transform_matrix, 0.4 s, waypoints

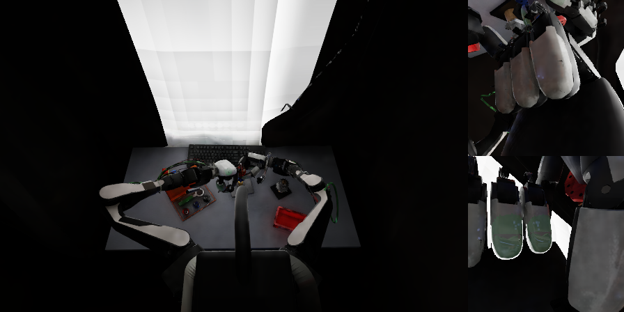R 416 -6 126, -67 72 19, -74 -68 -1, 21, tips 38 93 75, 40 49 82, 18 74 8, 34 71 -5, 48 69 -18. L 326 44 155, -47 -49 -73, 73 -68 -2, 28, tips 30 -95 89, 32 -45 95, 16 -73 20, 28 -76 2, 48 -71 -4. Camera -169 15 1170, 55 1 -83, 2 -100 0
right matrix: -0.119 -0.737 -0.665 0.416 0.148 -0.676 0.722 -0.006 -0.982 -0.013 0.190 0.126; gripper: 0.021; thumb: 0.038 0.093 0.075; index: 0.040 0.049 0.082; middle: 0.018 0.074 0.008; ring: 0.034 0.071 -0.005; little: 0.048 0.069 -0.018
left matrix: 0.486 0.735 -0.474 0.326 0.548 -0.678 -0.490 0.044 -0.681 -0.021 -0.732 0.155; gripper: 0.028; thumb: 0.030 -0.095 0.089; index: 0.032 -0.045 0.095; middle: 0.016 -0.073 0.020; ring: 0.028 -0.076 0.002; little: 0.048 -0.071 -0.004

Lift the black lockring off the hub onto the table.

right gripper: 0.007; thumb: 0.038 0.094 0.075
left matrix: 0.560 0.660 -0.501 0.289 0.494 -0.751 -0.437 0.062 -0.665 -0.003 -0.747 0.075; gripper: 0.013; thumb: 0.030 -0.096 0.089
